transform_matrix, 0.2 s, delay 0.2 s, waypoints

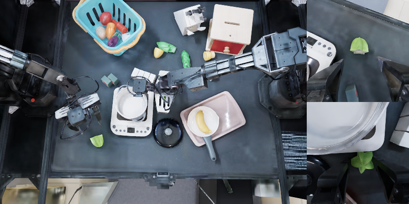R -30 15 24, 2 20 -98, 100 -7 0, 41. L -149 259 74, -58 -28 -76, -44 90 1, 61. Camera -314 27 1000, 27 1 -96, 1 -100 -1
right matrix: 0.071 0.997 0.015 -0.030 0.977 -0.073 0.199 0.015 0.199 0.001 -0.980 0.024; gripper: 0.041
left matrix: -0.681 -0.445 -0.581 -0.149 -0.346 0.896 -0.279 0.259 0.645 0.011 -0.764 0.074; gripper: 0.061

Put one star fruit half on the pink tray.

right matrix: 0.079 0.997 0.016 -0.036 0.981 -0.081 0.178 -0.041 0.179 0.002 -0.984 0.059; gripper: 0.000
left matrix: -0.685 -0.446 -0.576 -0.149 -0.349 0.895 -0.278 0.260 0.639 0.011 -0.769 0.074; gripper: 0.062
